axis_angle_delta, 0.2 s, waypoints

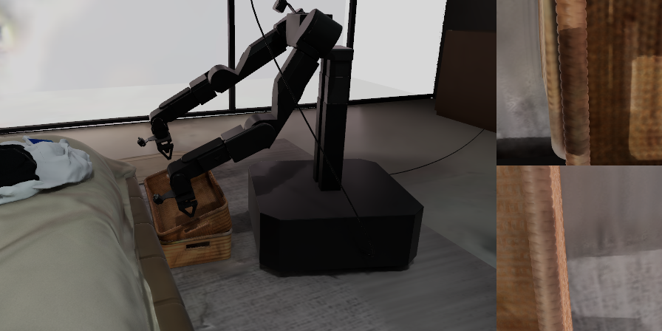R 658 -195 336, -19 -19 -96, 20 -97 15, 64. L 556 191 253, -19 -31 -93, 24 -94 26, 65. Base. Camera 468 1635 941, -8 -94 -34, -100 9 0

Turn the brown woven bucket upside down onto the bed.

right position: -0.5 0.0 -0.6; rotation: -0.09 1.00 0.03 1.5; gripper: 6.5
left position: -0.3 0.0 -0.5; rotation: -0.25 0.96 0.14 1.2; gripper: 6.5
